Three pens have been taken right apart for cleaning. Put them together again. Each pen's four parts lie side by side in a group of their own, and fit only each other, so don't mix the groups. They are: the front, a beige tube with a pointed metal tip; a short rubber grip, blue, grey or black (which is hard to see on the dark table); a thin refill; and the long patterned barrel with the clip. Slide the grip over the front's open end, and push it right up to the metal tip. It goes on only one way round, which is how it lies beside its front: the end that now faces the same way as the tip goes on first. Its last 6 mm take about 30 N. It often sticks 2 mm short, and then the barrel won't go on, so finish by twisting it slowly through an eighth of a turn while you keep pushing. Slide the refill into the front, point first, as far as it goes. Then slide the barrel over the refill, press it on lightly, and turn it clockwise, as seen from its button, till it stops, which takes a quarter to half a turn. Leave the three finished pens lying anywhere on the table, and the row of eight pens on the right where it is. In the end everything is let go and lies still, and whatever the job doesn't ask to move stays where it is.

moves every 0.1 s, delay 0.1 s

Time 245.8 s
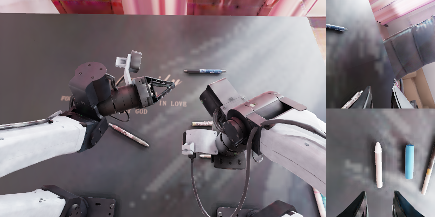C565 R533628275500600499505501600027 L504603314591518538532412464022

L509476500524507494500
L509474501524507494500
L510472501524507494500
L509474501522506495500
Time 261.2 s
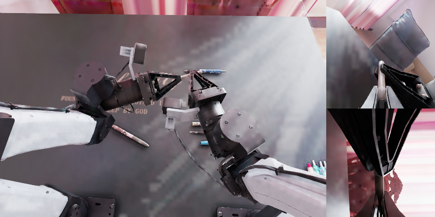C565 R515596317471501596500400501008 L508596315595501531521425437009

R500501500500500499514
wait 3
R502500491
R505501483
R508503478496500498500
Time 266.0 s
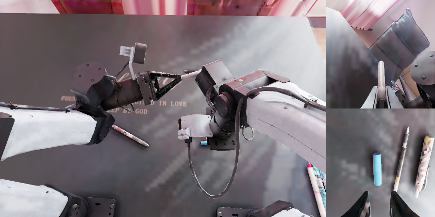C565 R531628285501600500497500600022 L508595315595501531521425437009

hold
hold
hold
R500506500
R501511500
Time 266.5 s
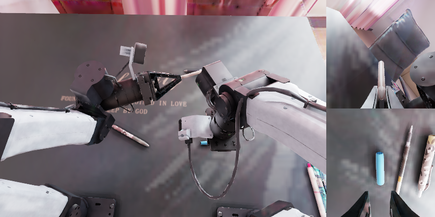C565 R532628284501600499498501600022 L508595315595501531521425437009

R500518502
R499520504
R498516507503500501500
R497512509504500502500
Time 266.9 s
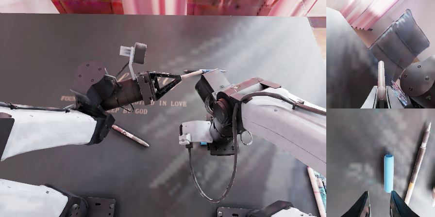C565 R533633282502600496498504600022 L508595315595501531521425437009

R496510510504500502500
R497510509503500502500
R498510507503500501500
R498509507503500501500
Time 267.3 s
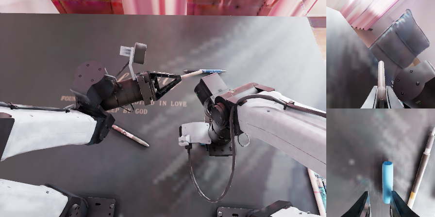C565 R532637283502600497498503600022 L508596315595501531521425437009

R498509507503499501500
R498510505
R499507505
R498503506
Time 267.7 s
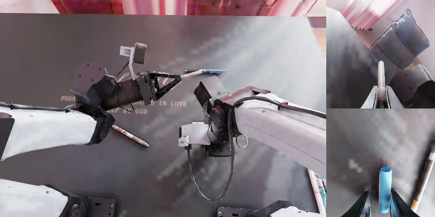C565 R532639283502600497498503600022 L508596315595501531521425437009

R498503506
R498503506
R498503506
R498503506
R498503506
R498503506
R498503506
R498503506
R498503506
R498503506
R498503506
R498503506502499501495
R498503506502499501495
R498503506502499501493
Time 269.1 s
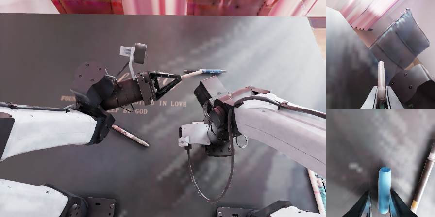C565 R532639283501600497498503600021 L508596315595501531521425437009

R498503504502499501493
R499503502501499501493
R499503501500499500495
R500502500500499500495
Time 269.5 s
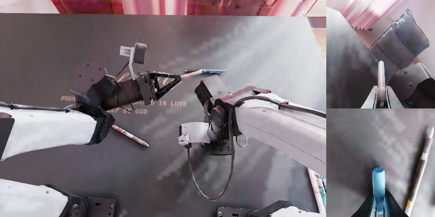C565 R532639284501600499499501600010 L508596315595501531521425437009

R500502499500499500495
R500503499499499500495
R500502499499499500507
R500502499
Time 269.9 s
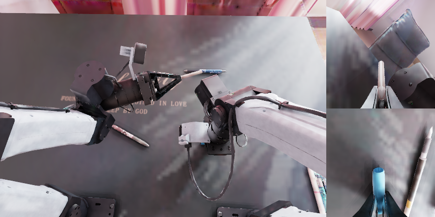C565 R532639284501600499499501600009 L508596315595501531521425437009

R500495499
R500488499
R500480502503499502500
R500472505506499503500
R500463512513498507500
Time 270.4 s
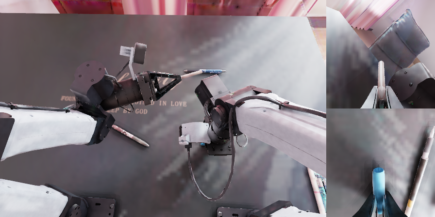C565 R532638284500600500498500600009 L508596315595501531521425437009

R501459517519497510500
R502460521522496511500
R502465521523495510500
R501470522523495509500
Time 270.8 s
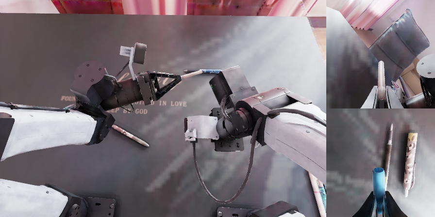C565 R533628289491598517498483598009 L508596315595501531521425437009

R500471525525494509500
R499469529527494509500
R499468531528494509500
R498467532529494508500
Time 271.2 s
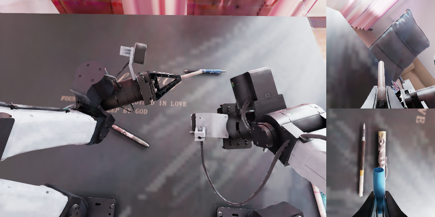C565 R535622294482591537498462593009 L508596315595501531521425437009

R498466533530494508500
R497465533531495507500
R497463534532495507500
R497461535533495506500
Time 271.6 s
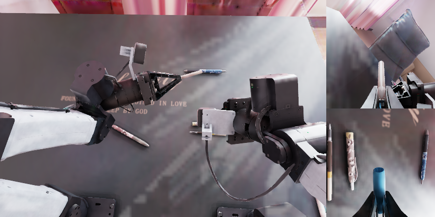C565 R536618300475579556498442581009 L508596315595501531521425437009

R497459536535496506500
R497456536536496505500
R497454535537496504500
R497451535538497503500
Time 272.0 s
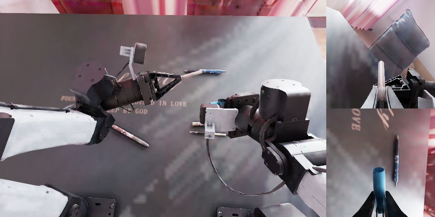C565 R536615308469562572499424565009 L508596315595501531521425437009

R497450535538497503500
R496451533538498502500
R497450531538499502500
R497451524532499501500
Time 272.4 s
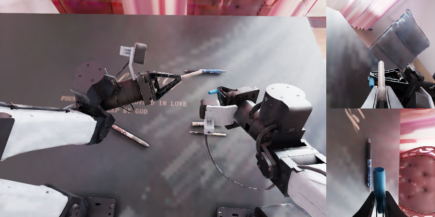C565 R535611314466545583499412547009 L508596315595501531521425437009

R497449521532500501500
R496450518531500501500
R497457515528501501500
R497461512524501501500
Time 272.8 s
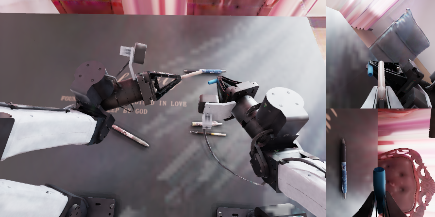C565 R534607320465525590499404527009 L508596315595501531521425437009

R496458510523501501500
R495461508520502501500
R494466506518502500500
R495470505516503500500
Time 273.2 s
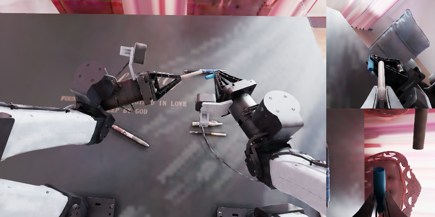C565 R532603322463514592499401514009 L508596315595501531521425437009

R499473505514504501500
R501474504512504501500
R503475503510504501500
R503477503509503501500
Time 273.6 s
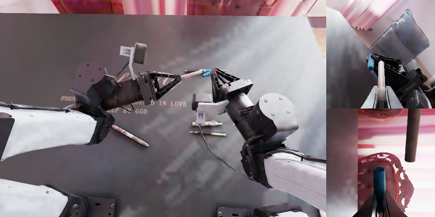C565 R530602323463509593498400509009 L508596315595501531521425437009

R503478503508503501500
R503479502508503502500
R502480502507502501500
R501484502506501501500
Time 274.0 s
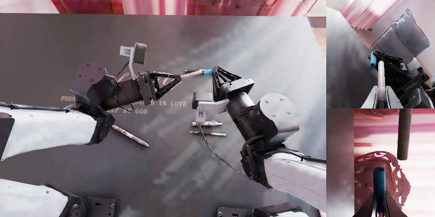C565 R531600323464507593498400507009 L508596315595501531521425437009

R501489502504501501500
R500494502
R500498502
hold
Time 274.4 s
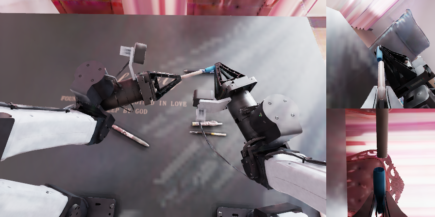C565 R531597323466502594499400502009 L508596315595501531521425437009

hold
hold
hold
R500502500
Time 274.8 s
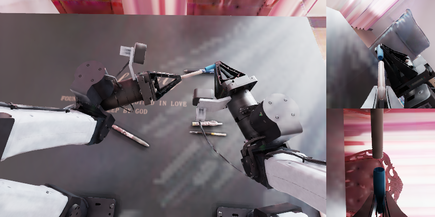C565 R531596323466501594499400501009 L508596315595501531521425437009

R500502500
R500502500
R500502500
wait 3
R497501498
R495501496
R494501495500501501500
R494501494
R495501494
R498501495
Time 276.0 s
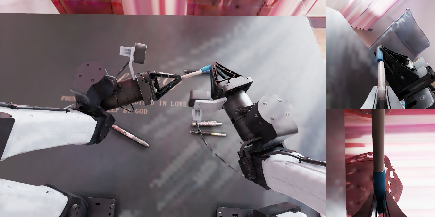C565 R528596323465501594499400501009 L508596315595501531521425437009

R501501496
R502501496
R502501496
R502501496
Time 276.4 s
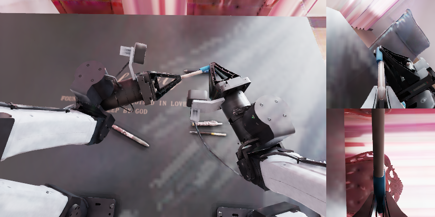C565 R528596323466501594499400501009 L508596315595501531521425437009

R501501496
R501500496
R501499497
R501498498
hold
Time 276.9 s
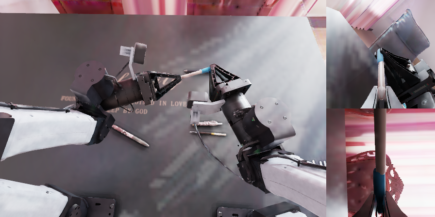C565 R528596322467501594500400501009 L508596315595501531521425437009

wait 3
R498500500
R497500499
R496500499
R497500499
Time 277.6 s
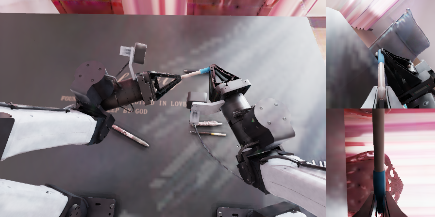C565 R527596321466501594500400501009 L508596315595501531521425437009

R497500499
R497500499
R497501499
R497501499
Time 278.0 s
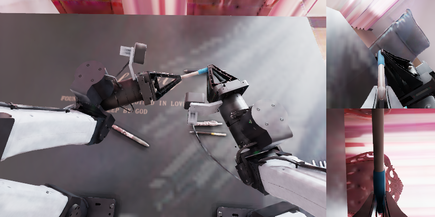C565 R526596321466501594500400501009 L508596315595501531521425437009

R497501499
R496501499
R496500499
R495500499
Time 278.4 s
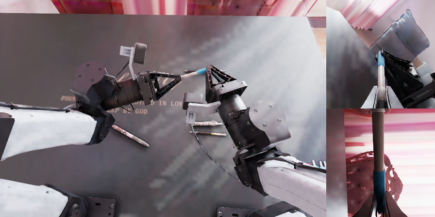C565 R525596321467501594500400501009 L508596315595501531521425437009

R496501499
R497501499
R498500500
R498500500
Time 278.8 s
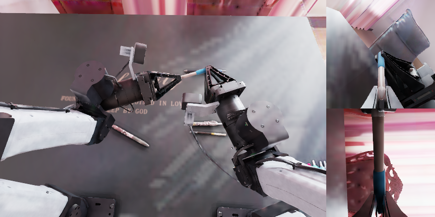C565 R525596321468501595500400501009 L508596315595501531521425438009

R497501500
R497501500
R498501500
hold
R497500499
R495500499
R493500498
R492500498
R490500497
R489500497500500500500
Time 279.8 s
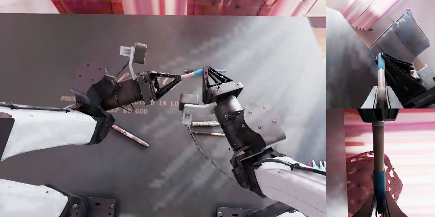C565 R523596320468501595500400501009 L508596315595501531521425438009

R488500496500501500500
R488500496
R492500498
R493500499500501500500
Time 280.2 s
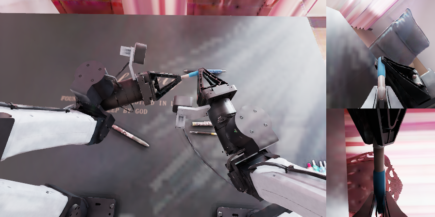C565 R520596319469501595500400501009 L508596314595501531521425437009

R492500499
R493500499
R494500500
R495500501
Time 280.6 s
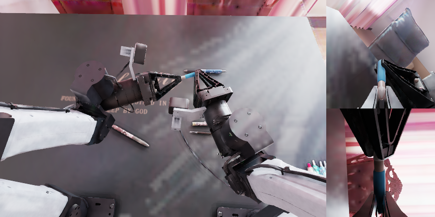C565 R518596318470500595500400501009 L508596314595501530521425437009

R495500501
R497500502
R497500502
R497500502
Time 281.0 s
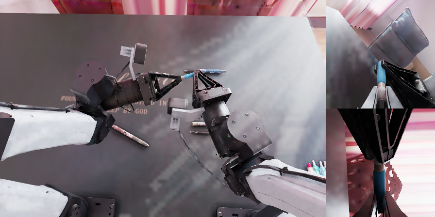C565 R518596317470500595500400500009 L509596314595501530521425437009

R497500502
R497500502
R497500501
R497500501
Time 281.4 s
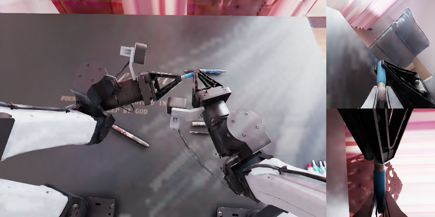C565 R518596318470500596500400500009 L508596314595501531521425437009

R498500500
R498500500
R498500499
R498500500
R498500500
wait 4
R498500499500500499522
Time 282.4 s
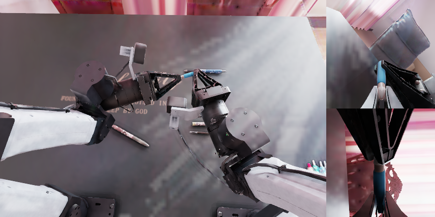C565 R517596318471500596500400501009 L508596315595501531522425438009

R498500499500500499522
R501500500500501499514
R509501502499504499500
R509502503499504499500
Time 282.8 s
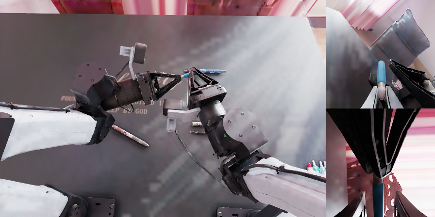C565 R514596317467501594500400501031 L508596315595501531522425438009

R508500502500503500500
R505497496501499500500 L498498494503502500492
R502495489501494501500 L497497488506503501492
R496493478500486500500 L494494479511505503492
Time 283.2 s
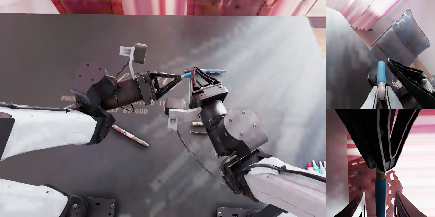C565 R516595317468501595500400501031 L508596315595501531522425437009

R492497469499479499500 L492490469515507504492
R488498464498475499500 L490487465518508504492
R485503462497472498500 L490491464517509505492
R482508461495471497500 L490495464516509506492
